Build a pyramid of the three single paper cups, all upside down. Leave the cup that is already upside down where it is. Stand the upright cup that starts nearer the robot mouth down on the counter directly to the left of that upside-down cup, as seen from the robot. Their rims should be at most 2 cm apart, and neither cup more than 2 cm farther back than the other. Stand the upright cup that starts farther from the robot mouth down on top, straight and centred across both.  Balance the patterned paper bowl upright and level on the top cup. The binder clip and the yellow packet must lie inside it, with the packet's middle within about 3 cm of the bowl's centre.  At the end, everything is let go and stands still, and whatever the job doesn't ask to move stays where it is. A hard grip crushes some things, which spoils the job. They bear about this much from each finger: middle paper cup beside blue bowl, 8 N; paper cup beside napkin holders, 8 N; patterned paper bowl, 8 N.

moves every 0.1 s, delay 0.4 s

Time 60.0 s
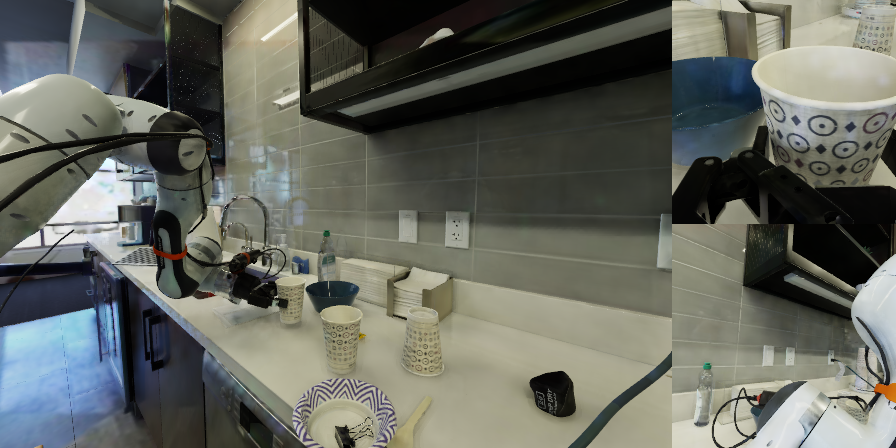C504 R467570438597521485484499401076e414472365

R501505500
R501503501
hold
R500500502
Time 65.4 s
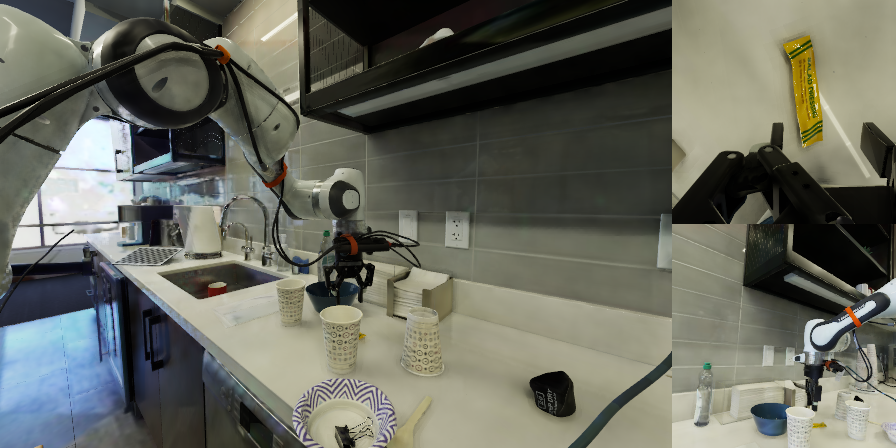C504 R505569427501600500403501476055e438463337

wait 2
R500510502500495501500
R500520502500490501500
R500531503500485501500
R501539504500481500500
R503538503500484500500
R505534502500487499500
R506527502500492499500
R506523501499494498500
R505518501499495498500
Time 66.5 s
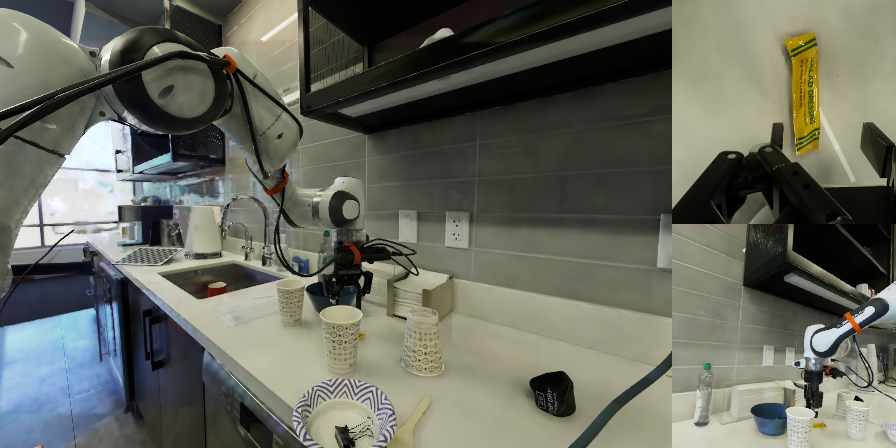C504 R504576427499600500406499466055e439465337

R505515501499496498500
R505510501499496498500
R505507501499496498500
R505505501499496498500
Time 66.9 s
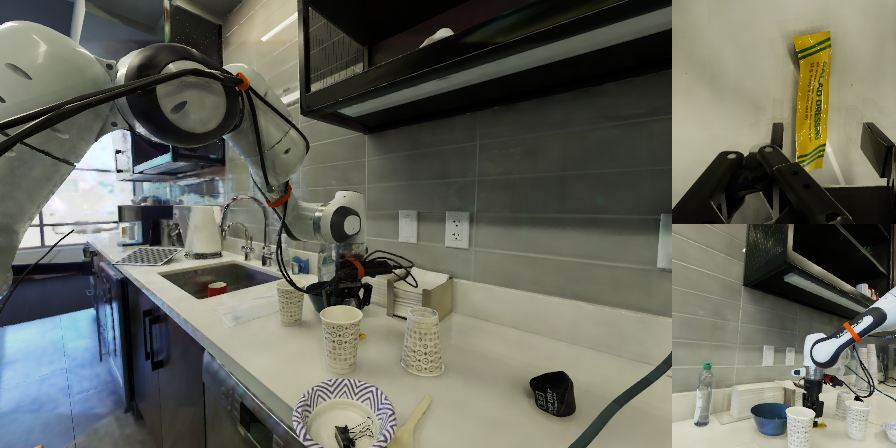C504 R504584427498600501408499461055e442468338

R504504502499496498500
R504504501499496498500
R504504501499496498500
R503504502499497499500
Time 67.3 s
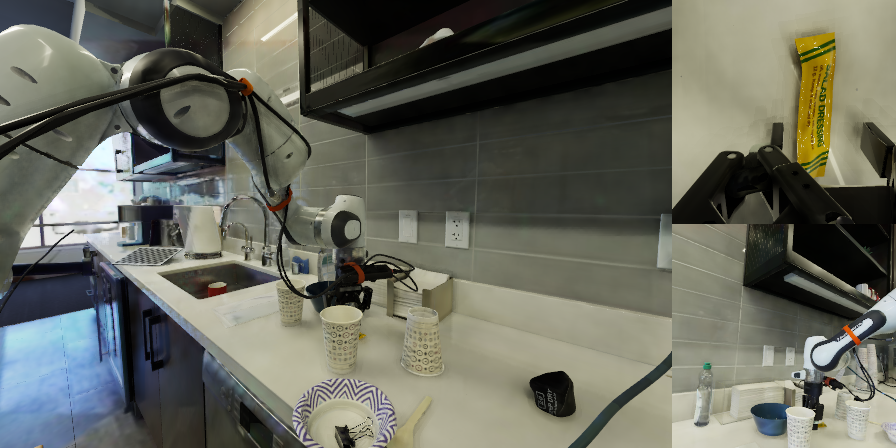C504 R504586427498600501408499460055e443469339

R502504502
R502502503
R502500503
R502499503
R502498503
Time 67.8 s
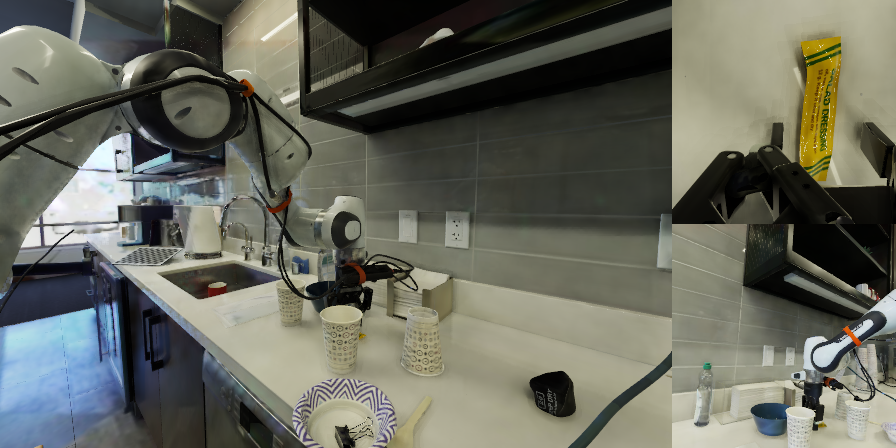C504 R505587427500600500409500458055e443469339

R501499502
hold
hold
hold
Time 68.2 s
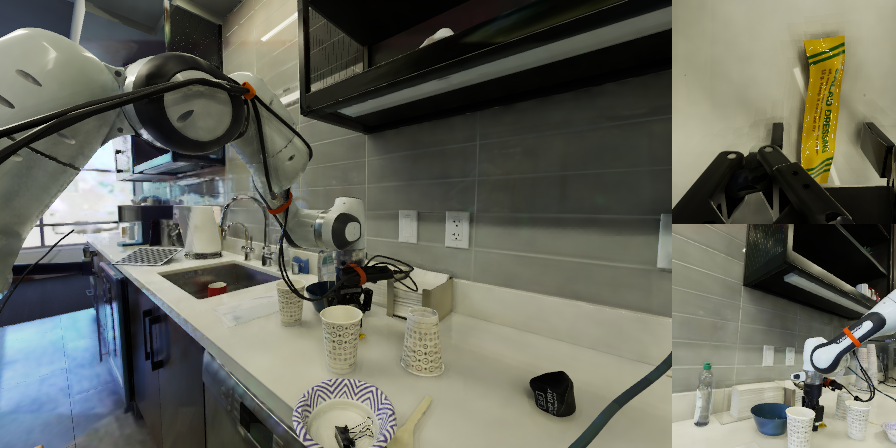C504 R505587427500600500410500457055e444470339

hold
R499499498
R499499498
R499499498
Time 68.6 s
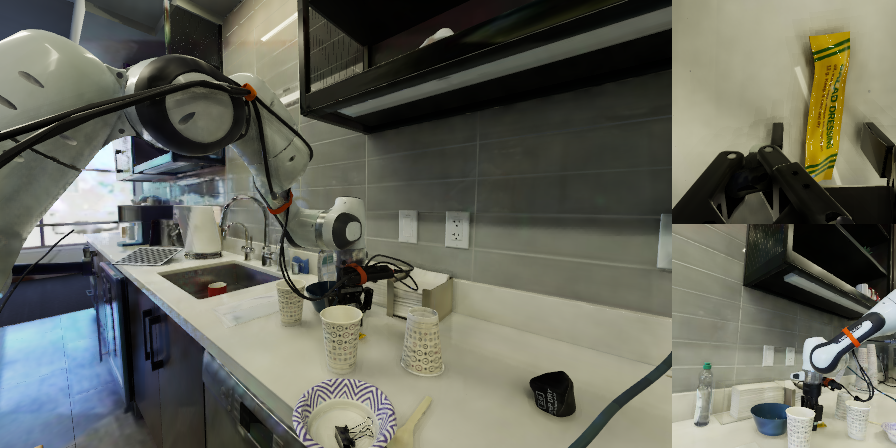C504 R506587428500600501410500457055e444470339

hold
R499499499500500500469
R500499499500500500469
R500499499500500500472
R499500499500500500481
R498501498499500500490
R497502498
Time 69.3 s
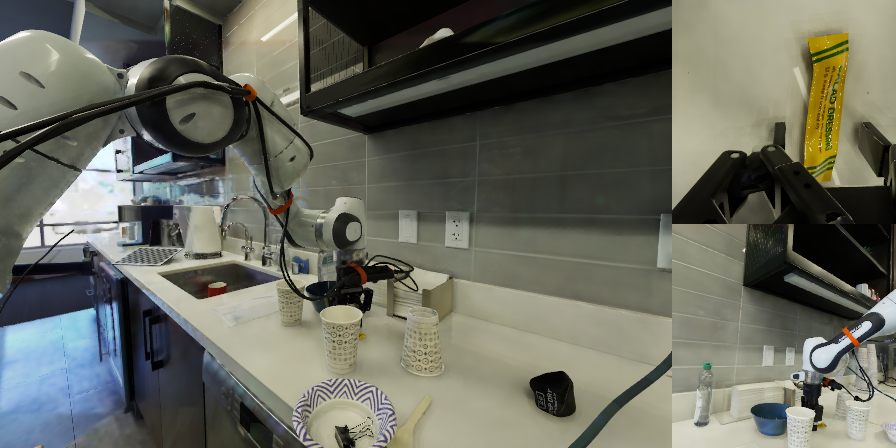C504 R506587428500600500410500457043e444470339

R497502498
R497502498
R498502498
R498502498
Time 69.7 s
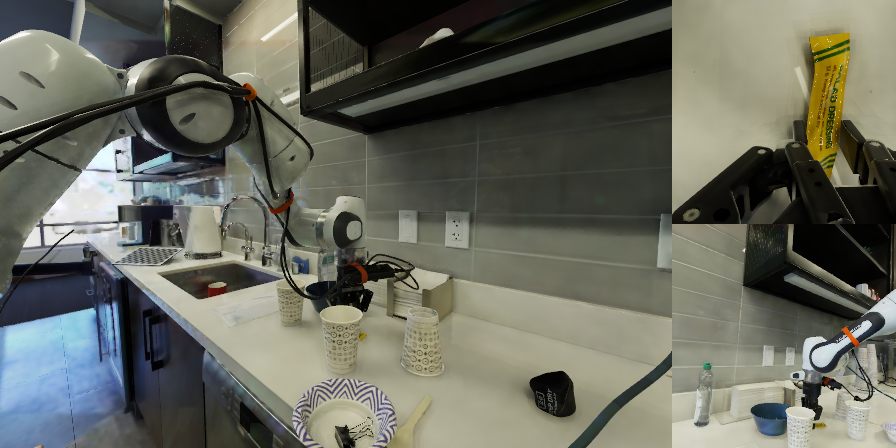C504 R506586428500600500410500457026e444470339

R498502498
R498502498
R498502498
R499502498
R499495498
R499488498
R499471499
R500455500
R502433503
R502416505503501500500
R501414507504500500500
R500419507504499500500
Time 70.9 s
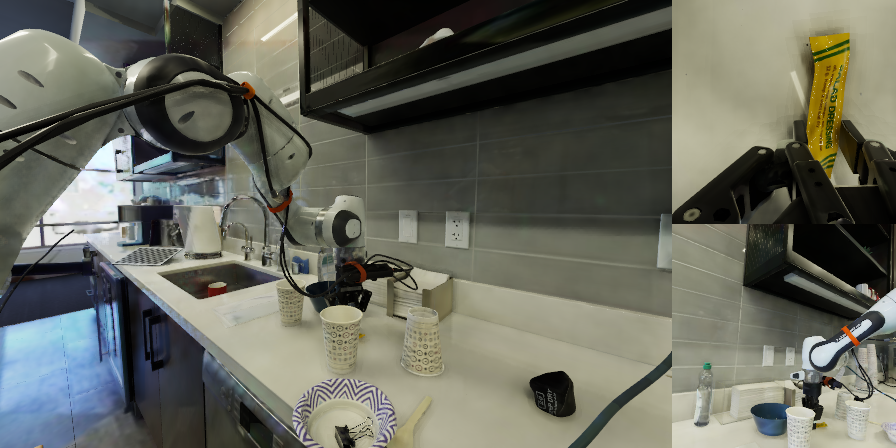C504 R505585427500600498410499457026e443469339

R500436506504499501500
R500452506504499501500
R501469507504499502500
R502481508504499502500
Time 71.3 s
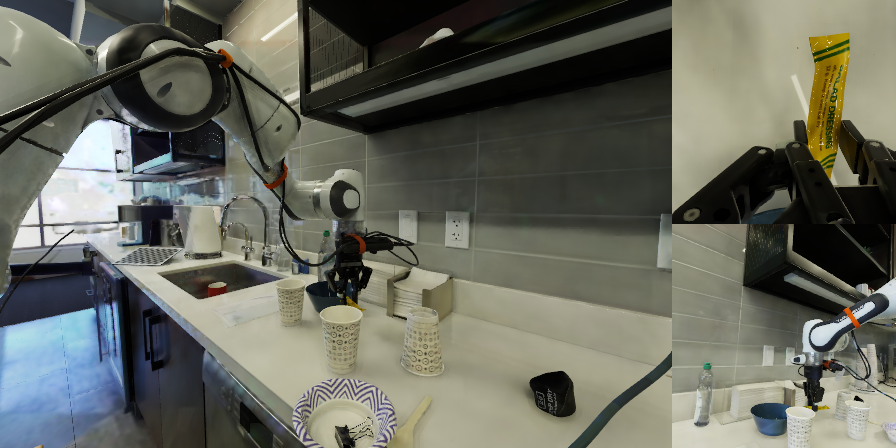C504 R505567426501600496409499458026e437463337

R502487509504499502500
R502489509505499502500
R502489510505499502500
R502489510505499502500
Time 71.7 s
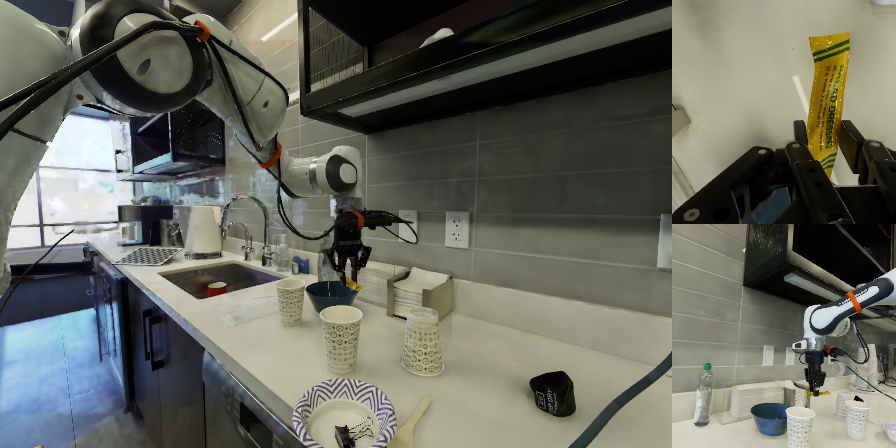C504 R505555425502600496409500458026e433460335

R503490508504499501500
R503492506503499501500
R502496503
hold
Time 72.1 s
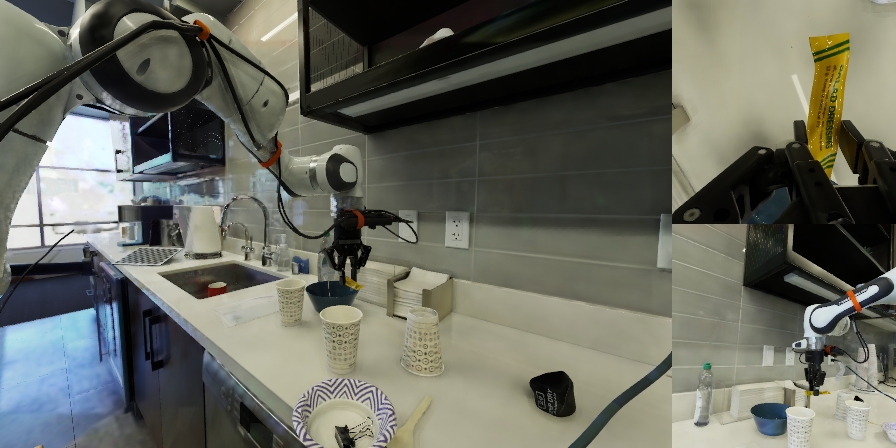C504 R505554426501600497409500458026e433459335

hold
R499502500
R499503500
R500502500
